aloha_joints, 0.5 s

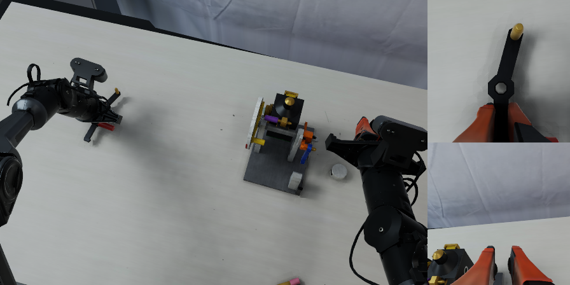R joints 12 87 -54 37 -5 -21, 448 -210 266, 92 13 -38, 4 -97 -22, 14. L joints 17 122 -79 -13 33 28, 471 353 32, 37 -4 -93, -13 -99 -1, 12. Camera 68 -32 895, 41 10 -91, 25 -97 0
[0.291, 2.137, -1.370, -0.233, 0.579, 0.488, 0.12, 0.217, 1.515, -0.946, 0.639, -0.090, -0.365, 0.14]

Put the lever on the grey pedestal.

[0.288, 2.165, -1.362, -0.239, 0.550, 0.494, 0.00, 0.217, 1.515, -0.946, 0.639, -0.090, -0.365, 0.12]
